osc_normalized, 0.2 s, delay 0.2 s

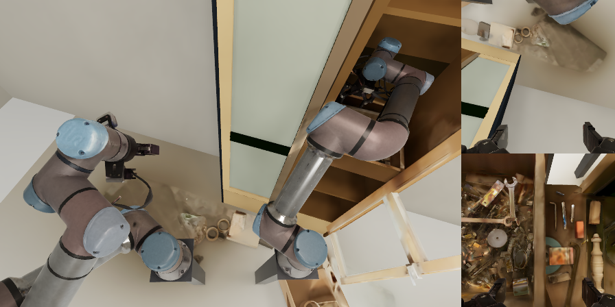R 658 -575 196, -7 8 -99, 34 94 5, 87. L 261 303 418, 45 0 -89, 1 100 0, 87. Camera -136 33 1062, 52 -2 -86, -2 -100 1

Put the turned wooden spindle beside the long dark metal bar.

done
